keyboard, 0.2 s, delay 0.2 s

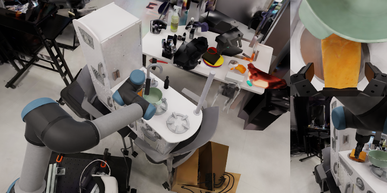R -73 993 747, -11 92 37, -13 36 -92, 78. Camera 1304, -1 81 58, 100 1 0

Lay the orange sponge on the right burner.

> r1 x4
